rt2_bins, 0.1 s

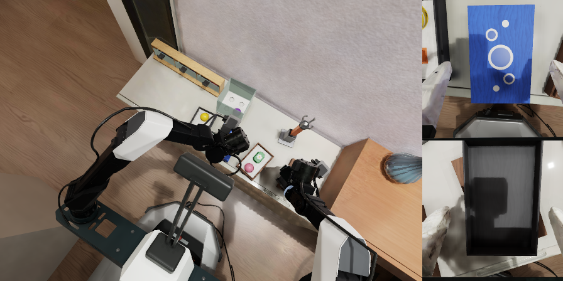R 420 -277 69, 46 -18 -87, -39 -92 -1, 101. L 407 22 109, 50 3 -87, 4 -100 -1, 100. Camera 203 -33 888, 22 13 -97, 50 -87 0

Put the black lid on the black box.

0 130 127 122 128 128 128 0 128 128 128 128 128 128 1
